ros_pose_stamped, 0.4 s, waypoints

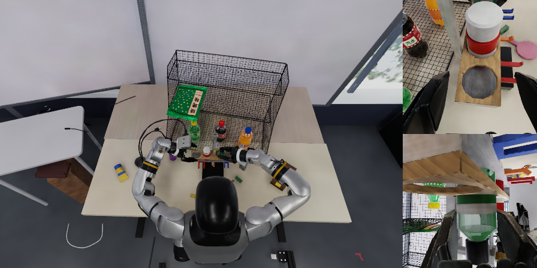R 325 -45 161, 40 78 -48, -90 45 -2, 36. L 326 73 156, 8 -82 -56, -100 -6 -6, 64. Camera -150 38 1027, 55 1 -83, 0 -100 -1
right_pose: {position: {x: 0.3251, y: -0.0446, z: 0.1615}, orientation: {x: -0.456, y: 0.729, z: 0.263, w: 0.437}}
right_gripper: {position: 0.0359}
left_pose: {position: {x: 0.3264, y: 0.0731, z: 0.1563}, orientation: {x: 0.634, y: -0.616, z: 0.357, w: 0.303}}
left_gripper: {position: 0.0640}

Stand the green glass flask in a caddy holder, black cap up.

right_pose: {position: {x: 0.3248, y: -0.0443, z: 0.1595}, orientation: {x: -0.455, y: 0.730, z: 0.264, w: 0.436}}
right_gripper: {position: 0.0517}
left_pose: {position: {x: 0.3265, y: 0.0731, z: 0.1563}, orientation: {x: 0.634, y: -0.616, z: 0.357, w: 0.303}}
left_gripper: {position: 0.0646}
